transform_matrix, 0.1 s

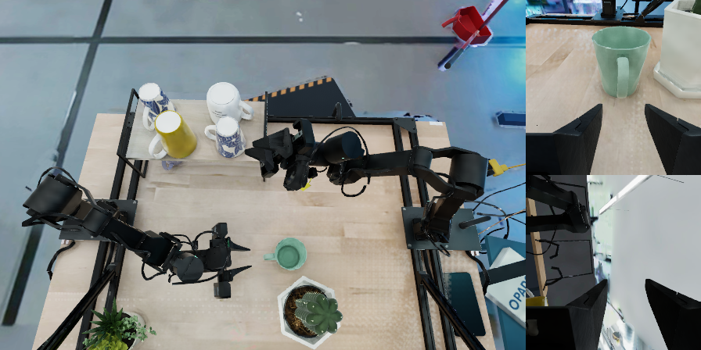R 97 35 359, -16 88 45, 3 -46 89, 35. L -99 57 79, 12 -89 -43, -99 -13 -1, 39. Camera -171 5 899, 36 2 -93, 3 -100 -1
right matrix: -0.987 0.034 -0.159 0.097 -0.157 -0.455 0.876 0.035 -0.042 0.890 0.455 0.359; gripper: 0.035
left matrix: 0.046 -0.992 0.119 -0.099 -0.430 -0.127 -0.894 0.057 0.901 -0.010 -0.433 0.079; gripper: 0.039

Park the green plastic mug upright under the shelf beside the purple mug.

right matrix: -0.987 0.033 -0.159 0.097 -0.156 -0.456 0.876 0.035 -0.044 0.889 0.456 0.359; gripper: 0.036
left matrix: 0.051 -0.991 0.123 -0.099 -0.433 -0.133 -0.892 0.041 0.900 -0.008 -0.436 0.078; gripper: 0.040
